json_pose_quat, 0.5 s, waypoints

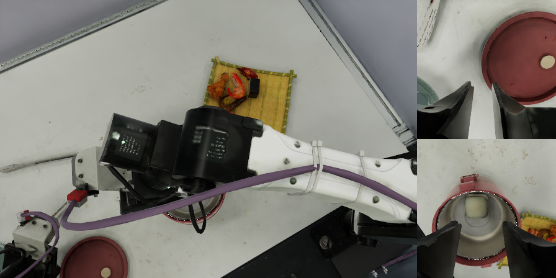R 266 27 226, 19 40 -90, 93 -35 4, 49. L 243 309 75, 30 -31 -90, -70 -71 1, 22. Camera 158 2 775, 23 -14 -96, -48 -88 1
{"right": {"position": [0.266, 0.027, 0.226], "rotation": [0.114, -0.799, -0.557, -0.197], "gripper": 0.049}, "left": {"position": [0.243, 0.309, 0.075], "rotation": [0.089, 0.903, -0.368, 0.202], "gripper": 0.022}}

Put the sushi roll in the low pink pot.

{"right": {"position": [0.338, -0.137, 0.188], "rotation": [0.078, -0.861, -0.487, -0.127], "gripper": 0.048}}
